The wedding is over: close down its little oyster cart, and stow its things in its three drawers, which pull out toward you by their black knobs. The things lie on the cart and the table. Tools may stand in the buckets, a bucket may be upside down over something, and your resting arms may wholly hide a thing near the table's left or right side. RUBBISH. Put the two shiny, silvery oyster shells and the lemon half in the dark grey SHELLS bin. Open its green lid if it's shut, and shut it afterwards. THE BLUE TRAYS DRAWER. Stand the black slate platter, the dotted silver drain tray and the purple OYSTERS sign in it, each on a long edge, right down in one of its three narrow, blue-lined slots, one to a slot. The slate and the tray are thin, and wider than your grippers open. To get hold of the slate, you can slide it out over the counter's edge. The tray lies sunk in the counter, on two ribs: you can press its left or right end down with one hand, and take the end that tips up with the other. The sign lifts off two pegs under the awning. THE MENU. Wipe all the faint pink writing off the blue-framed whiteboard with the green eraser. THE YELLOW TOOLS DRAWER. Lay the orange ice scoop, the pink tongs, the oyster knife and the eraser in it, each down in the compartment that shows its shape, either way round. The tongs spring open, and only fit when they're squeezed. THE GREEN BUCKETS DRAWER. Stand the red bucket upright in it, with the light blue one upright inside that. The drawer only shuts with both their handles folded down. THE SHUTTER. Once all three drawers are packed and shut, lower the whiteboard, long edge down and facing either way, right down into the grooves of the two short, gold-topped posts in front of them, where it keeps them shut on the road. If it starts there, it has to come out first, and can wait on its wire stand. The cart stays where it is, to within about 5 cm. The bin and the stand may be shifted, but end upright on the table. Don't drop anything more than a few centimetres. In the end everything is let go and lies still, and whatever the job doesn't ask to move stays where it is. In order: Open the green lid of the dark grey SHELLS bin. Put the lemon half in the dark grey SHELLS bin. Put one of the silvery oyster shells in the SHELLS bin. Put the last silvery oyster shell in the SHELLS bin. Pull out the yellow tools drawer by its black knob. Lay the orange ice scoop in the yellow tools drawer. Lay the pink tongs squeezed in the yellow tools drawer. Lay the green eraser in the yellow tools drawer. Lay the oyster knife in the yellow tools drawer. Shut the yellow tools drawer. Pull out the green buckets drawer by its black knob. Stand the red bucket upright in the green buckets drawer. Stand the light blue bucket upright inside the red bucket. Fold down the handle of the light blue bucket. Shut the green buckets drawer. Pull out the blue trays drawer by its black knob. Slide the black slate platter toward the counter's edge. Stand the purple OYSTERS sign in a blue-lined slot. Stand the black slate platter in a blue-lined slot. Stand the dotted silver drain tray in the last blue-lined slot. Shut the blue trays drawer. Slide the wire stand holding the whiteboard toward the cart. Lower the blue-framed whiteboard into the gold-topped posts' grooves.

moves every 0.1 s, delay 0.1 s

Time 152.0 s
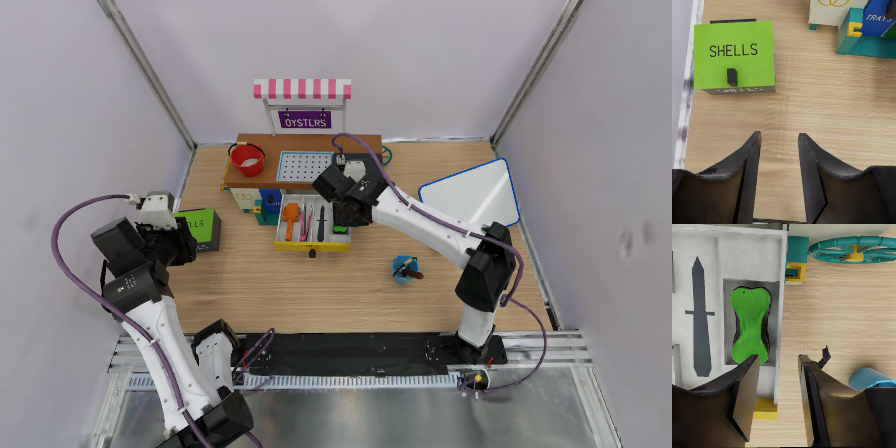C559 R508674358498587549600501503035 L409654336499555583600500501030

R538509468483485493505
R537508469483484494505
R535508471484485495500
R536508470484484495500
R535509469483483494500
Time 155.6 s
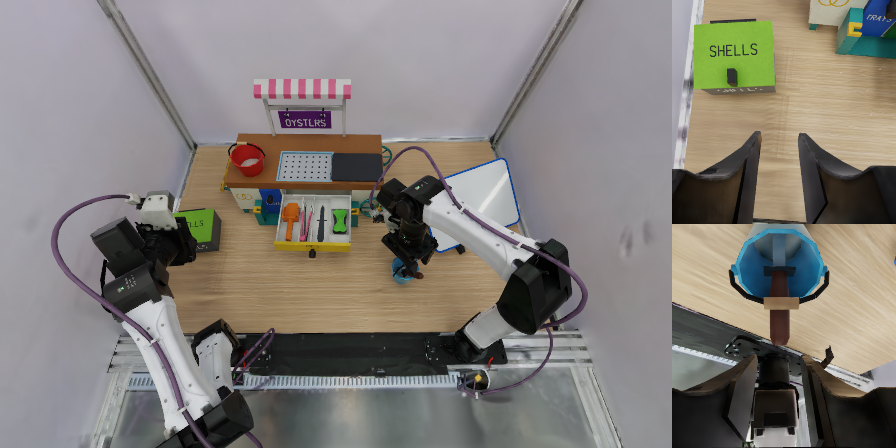C559 R548681326510599489581498558039 L409654336499556583600500501030

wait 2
R499513501
R499525501501501502500
R499531502
R496528504502501503500
R493520508504500504500
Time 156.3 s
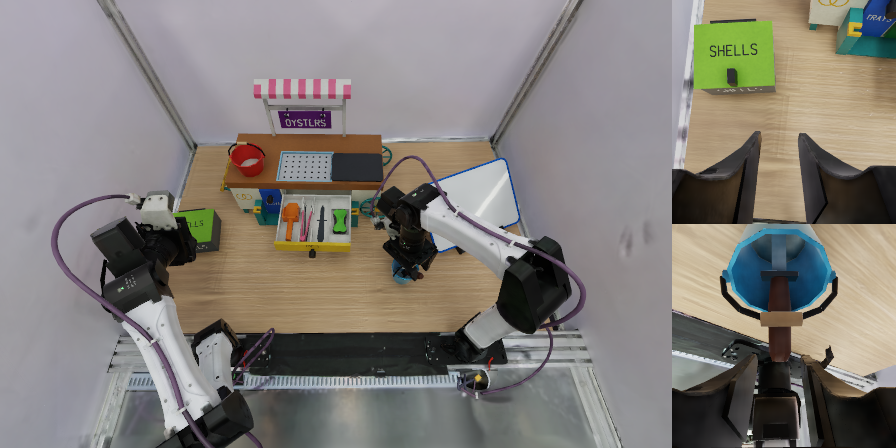C559 R550688324511598486582499557039 L409654336499556583600500501030

R493518508504500503500
R494514506503500503500
R495511505502500502500
R496506504
R496504504
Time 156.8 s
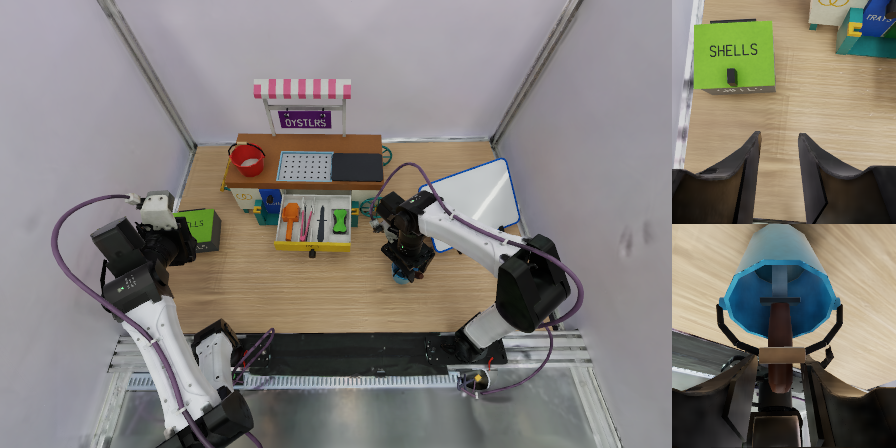C559 R549693325510599488582499557039 L409654336499556583600500501030

R497503503
R497502502
R498502502501500501491
R498502501501500501491
R498502501501500501482
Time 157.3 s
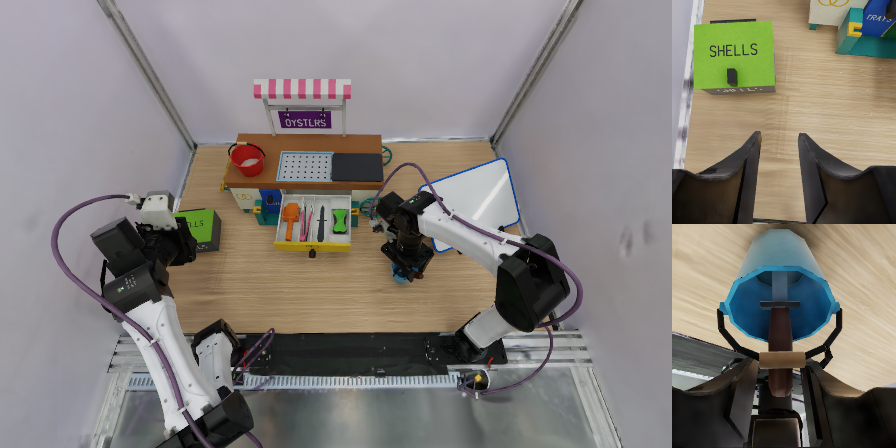C559 R548694325509599489582499557031 L409654336499556583600500501030

R499501501501500501482
R499500501500500501482
R499499501500500501487
R499499501500500501491
R499499500500500500491
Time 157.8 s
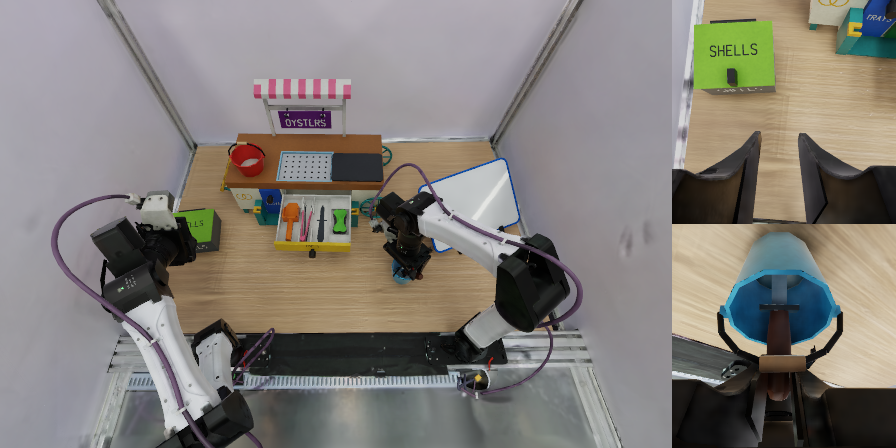C559 R548694325509599489582499557019 L409654336499556583600500501030

R501490498500500500491
R503482495
R505473492
R506465490
R508458489
R508457489503500501490
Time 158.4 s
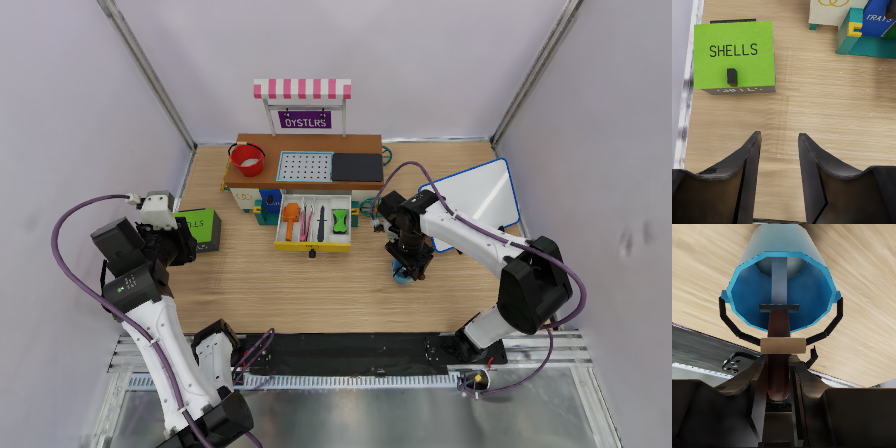C559 R549690324509599488582500557019 L409654336499556583600500501030

R511456485506499503490
R514456481508499505490
R516455478512500508490
R517454478514500510490
R512467484510499507490
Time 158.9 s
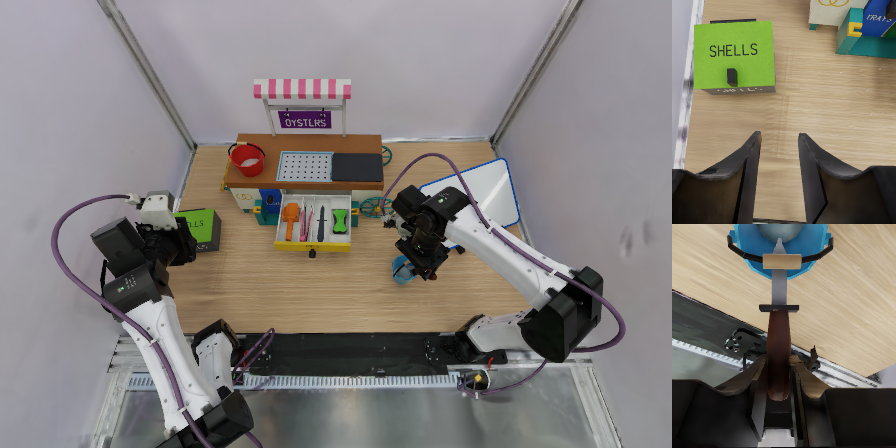C559 R553675318500600499582500557019 L409654336499556583600500501030

R508480490505499503490
R503491497
R501494501
R500494501
R500493501
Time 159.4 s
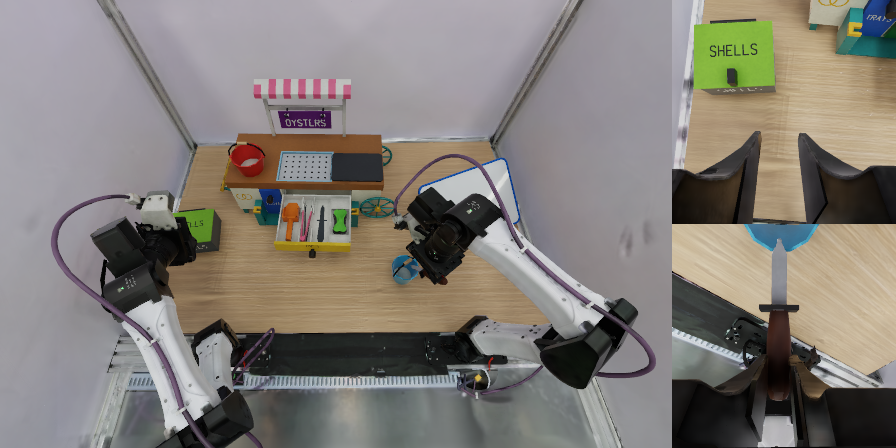C559 R555672315498600502582500558019 L409654336499556583600500501030

R500494502
R500495502
R500498501
hold
hold
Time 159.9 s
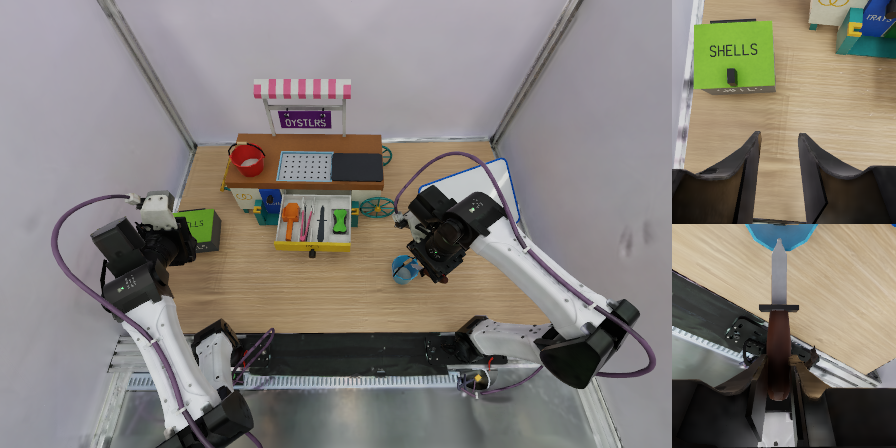C559 R555670315498600503582500558019 L409654336499556583600500501030

hold
R499489501507500505490
R499479502514500510490
R486480509518503512490
R472485516521506511490
R465494522518508508490
R458500529516511507490
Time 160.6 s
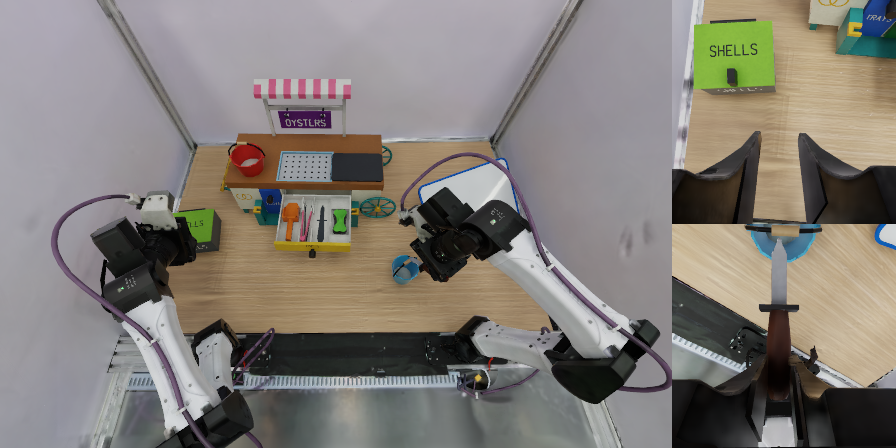C559 R552666316490598516581499558019 L409654336499556583600500501030

R457501534515515507490
R455501537516517507490
R462499532514515507490
R462496534515515508490
R461493535515516509490
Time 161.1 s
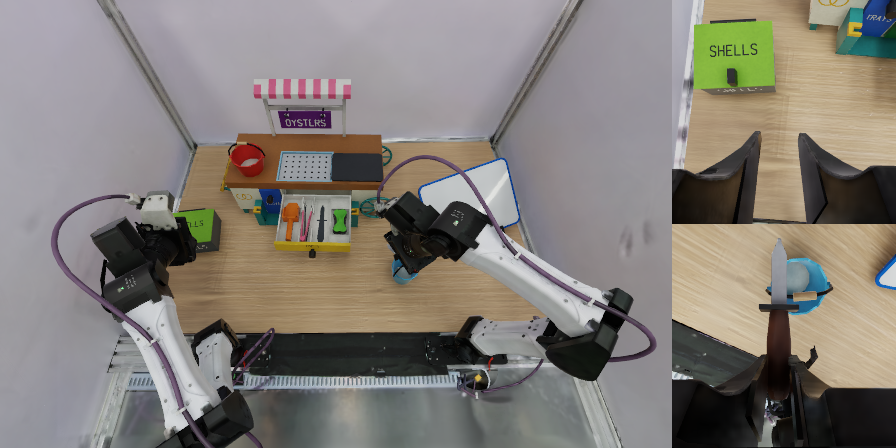C559 R537669325490595529587495549019 L409654336499556583600500501030

R456492538515516509490
R462493533513514509490
R463494533513514509490
R462493533514515509490
R456491535514516510490
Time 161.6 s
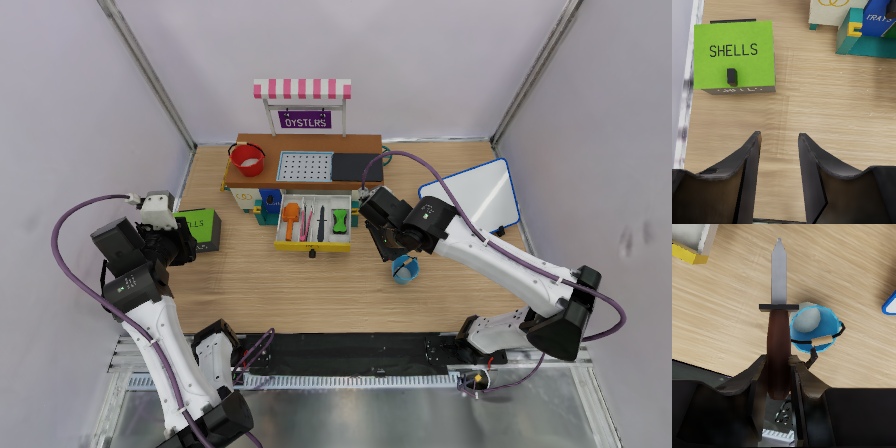C559 R526669334489592539592495538019 L409654336499556583600500501030

R462492531513514509490
R463494531513514509490
R463494531513515509490
R457493534514516510490
R462494529512514509490
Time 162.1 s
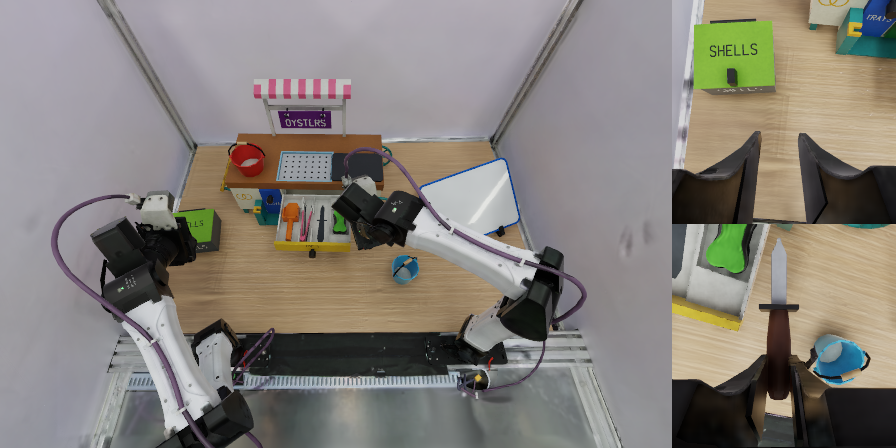C559 R511669344491587549597497524019 L409654336499556583600500501030

R463498527513514509490
R462499526514514508490
R458500528515515508490
R463499525514513508490
R469501521513513507490
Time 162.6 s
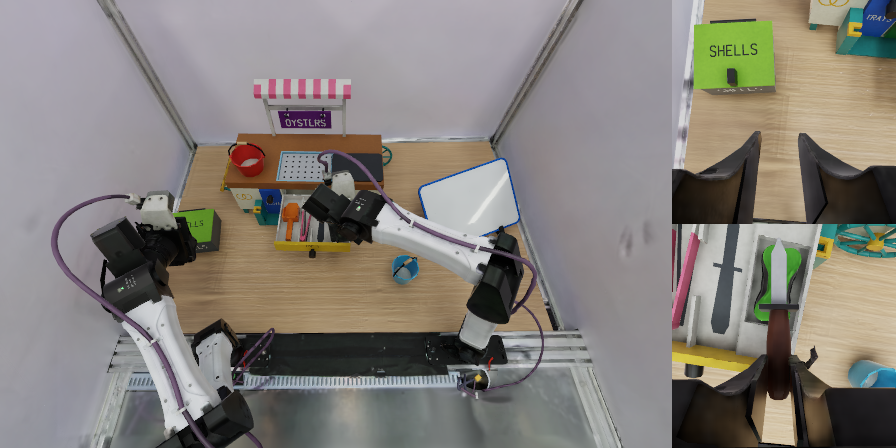C559 R499672351493582557599499514019 L409654336499556583600500501030

R475500517513512506490
R476498515513511506490
R478500513512509505490
R482499512510508504490
R485496512510508504490
